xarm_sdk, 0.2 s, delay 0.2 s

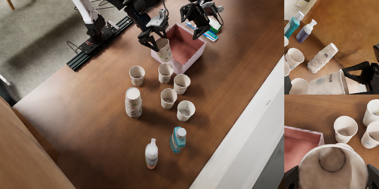R 343 -175 207, 71 12 -69, 19 -98 3, 71. L 406 -70 249, 25 -97 -2, -69 -19 70, 92. Camera 665 -661 871, -30 35 -89, 76 65 0
right.set_servo_cartesian([343.2, -174.9, 207.2, 177.7, -46.2, 12.8])
right.set_gripper_position(633)
left.set_servo_cartesian([406.4, -69.8, 249.2, 91.3, -45.5, 13.4])
left.set_gripper_position(815)

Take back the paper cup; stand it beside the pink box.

right.set_servo_cartesian([321.5, -181.7, 178.1, 178.1, -27.6, 13.1])
right.set_gripper_position(582)
left.set_servo_cartesian([406.3, -69.8, 249.7, 131.9, -88.8, -27.3])
left.set_gripper_position(824)
